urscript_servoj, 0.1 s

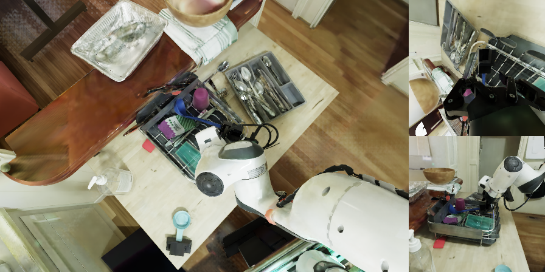R joints 0 17 11 -128 -73 144 33, 594 50 146, 41 -44 -80, -50 62 -60, 66. Camera 442 217 915, 23 -13 -97, -49 -87 0
servoj([0.0076, 0.3035, 0.1995, -2.2336, -1.2744, 2.5190, 0.5730])
rq_move(55)

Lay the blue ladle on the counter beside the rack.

servoj([0.0111, 0.3060, 0.1962, -2.2316, -1.2771, 2.5197, 0.5751])
rq_move(57)
